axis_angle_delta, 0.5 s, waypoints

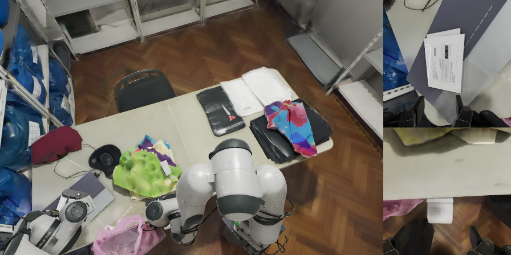R 242 20 18, -2 -2 -100, -35 -94 3, 89. L 517 362 165, 37 38 -85, -60 -60 -53, 50. Camera 65 -8 1217, 39 -31 -87, -62 -79 0

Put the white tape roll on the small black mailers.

right position: 0.6 1.3 -0.2; rotation: 0.64 -0.38 -0.66 1.5
left position: 0.0 0.0 0.0; gripper: 5.0
